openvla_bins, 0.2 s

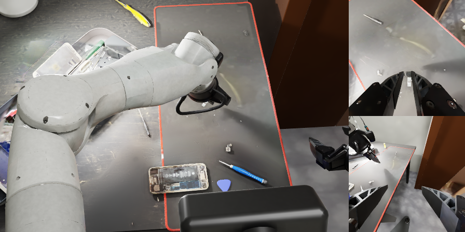R 339 49 882, -29 -35 89, 94 -29 19, 80. L 81 -48 1040, 22 22 95, 81 50 -30, 16. Camera 910, 0 -52 -86

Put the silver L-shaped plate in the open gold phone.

128 128 128 128 128 128 255 125 136 123 128 128 128 44
